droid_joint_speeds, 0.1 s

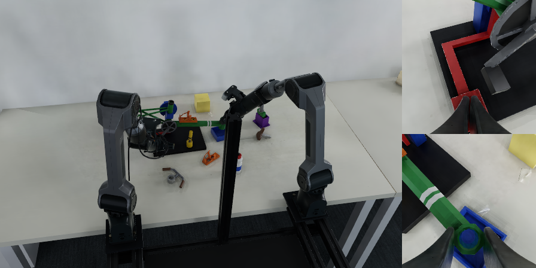R joints 12 111 -63 64 31 -86, 410 -107 87, 36 53 -77, 74 -66 -11, 26. L joints -21 103 -29 0 -24 -1, 345 172 48, 65 -23 -72, -33 -95 0, 0. Camera -688 184 1000, 74 -13 -66, -16 -99 2

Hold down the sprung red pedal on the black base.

[0.00, 0.00, -0.01, -0.01, 0.01, 0.01, 1.00, 0.00, 0.00, 0.01, 0.00, 0.00, 0.00, 1.00]
